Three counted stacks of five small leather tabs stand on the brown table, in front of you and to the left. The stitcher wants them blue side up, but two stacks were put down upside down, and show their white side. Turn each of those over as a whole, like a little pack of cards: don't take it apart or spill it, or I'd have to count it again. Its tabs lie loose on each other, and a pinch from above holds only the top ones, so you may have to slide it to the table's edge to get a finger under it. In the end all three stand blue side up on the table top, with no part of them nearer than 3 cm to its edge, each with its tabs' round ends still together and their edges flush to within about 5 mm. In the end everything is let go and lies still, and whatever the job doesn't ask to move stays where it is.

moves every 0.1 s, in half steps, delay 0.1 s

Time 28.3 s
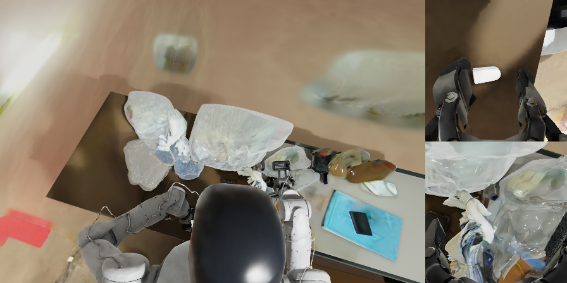C562 R577765352491559580599499512121e586761231 L482817303530592473477480405052e404734273

L500524504e503494514
L502514500e499490514
L496504502
hold
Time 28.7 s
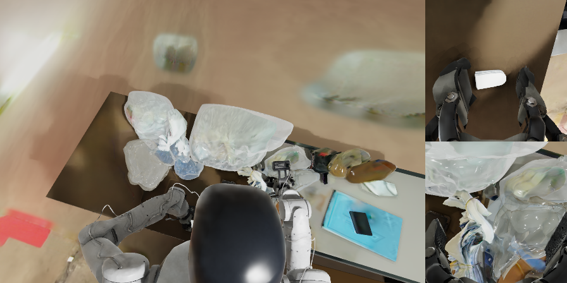C562 R577765352491559580599499512121e586761231 L482820303530591473477479405052e405734274

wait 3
L500502500
L500504500
hold
Le498494506
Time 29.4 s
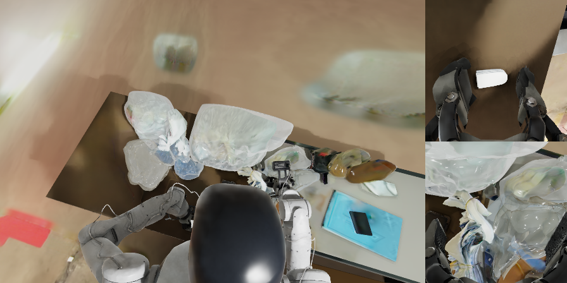C562 R577765352491559580599499512121e586761231 L482820303530591473478480405052e405734275

Le498494506
hold
hold
hold
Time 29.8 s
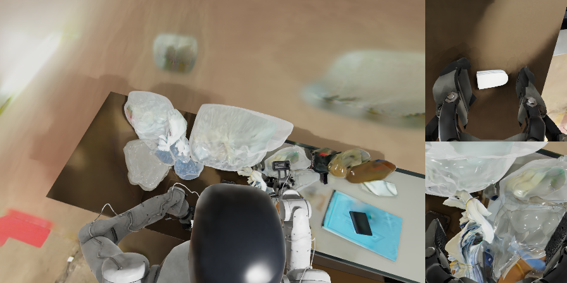C562 R577765352491559580599499512121e586761231 L482820303531591473477480405052e404733275

hold
L498504500
L498504500
L498504500
L498504500e498492506
L498504500e498492506
L498504498
L498504498
L498504498
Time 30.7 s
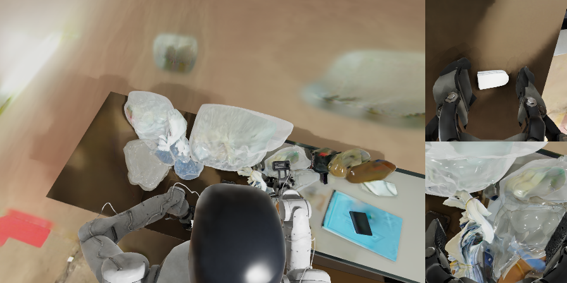C562 R577765352491559580599499512121e586761231 L482820304531591473477480405052e404733276

L498504498
L498504498
L498504498
L498504498
L498504498
L498504498
L498504498
L498504498
L498504498
L498504498
L498504498
L498504498
L498504498
L498504498
L498504498
L498504498
L498504498
L498504498
L498504498
L498504498
L498504498
L498502496
L496500496
L495500490
L495500486
L497500482500502500500e491484511
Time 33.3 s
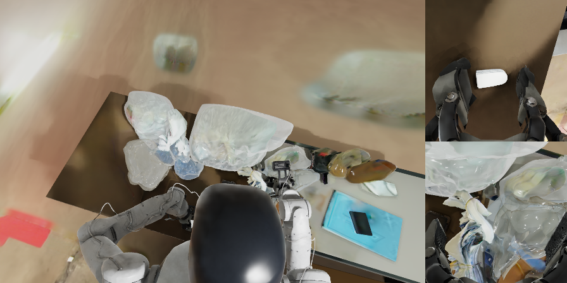C562 R577765352491559580599499512121e586761231 L482820303530592474478480405053e404732276

L497500480500506500500e491480515
L495500480500512500500
L497500480500514500500
L497500478498514500500
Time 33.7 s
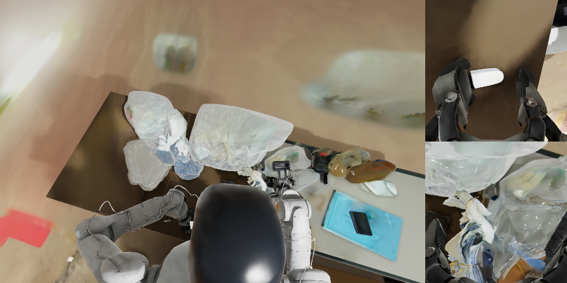C562 R577765352491559580599499512121e586761231 L481820300529592473473481406053e402730278

L497500476498514500500
L497500478500514500500e497482516
L497500476498512500500e495480520
L493500478498512500500
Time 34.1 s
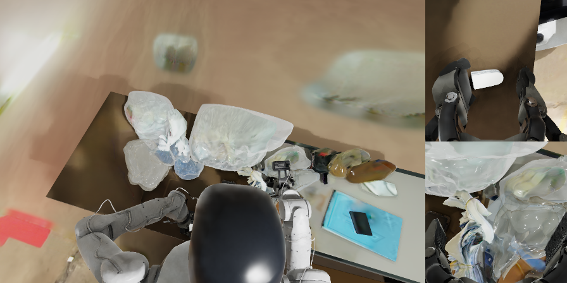C562 R577765352491559580599499512121e586761231 L480820297526592470465480409053e402728279

L493500478500512500500
L493500478500514500500
L495500476498514500500e499482518
L495500478498514500500e499478522
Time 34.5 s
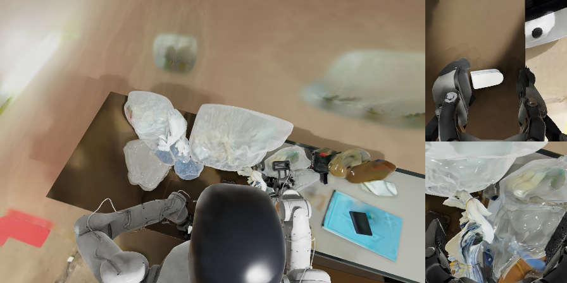C562 R577765352491559580599499512121e586761231 L479820294524592468457480412053e401726280

L491500479498514500500
L491500479498514500500
L491500479498514500500
L491500479498514500500e499480518
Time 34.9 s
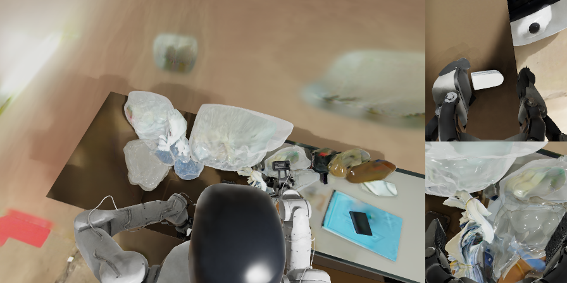C562 R577765352491559580599499512121e586761231 L477820291520592466449480416054e401724283

L491500479498512500500e499474522
L500500500500500500500
L500500500500500500500
L508502506
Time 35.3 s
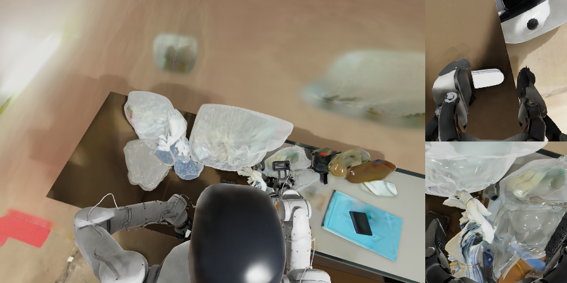C562 R577765352491559580599499512121e586761231 L476820290519592465447480418053e401722284

L508500506
L506500504
hold
hold
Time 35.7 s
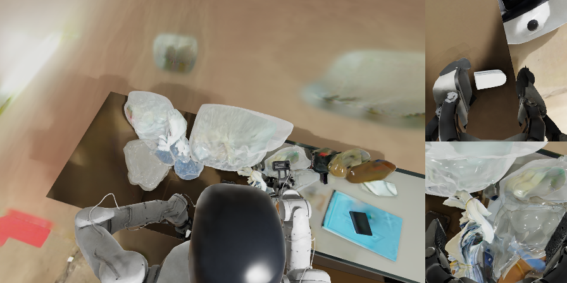C562 R577765352491559580599499512121e586761231 L477820291519592465447480418052e402722284

L504496504
L504494506
L506490506
L506488506e503476524
L508490504e503478524
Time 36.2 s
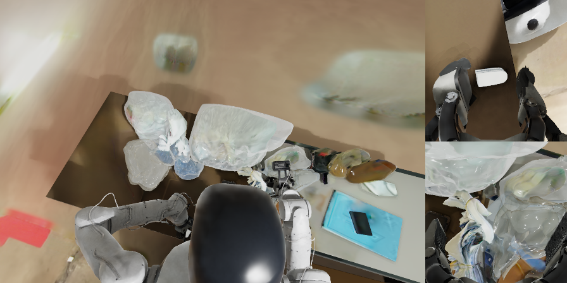C562 R577765352491559580599499512121e586761231 L477820292520592465448479417052e402722285

L504494502
L506496498
L506496498
L508496498
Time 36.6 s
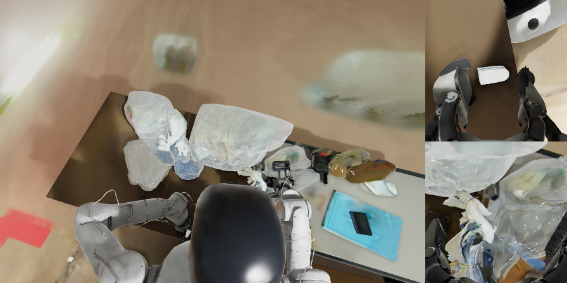C562 R577765352491559580599499512121e586761231 L477819292519592465447480418052e402720287

L506496498
L504496498
hold
hold
hold
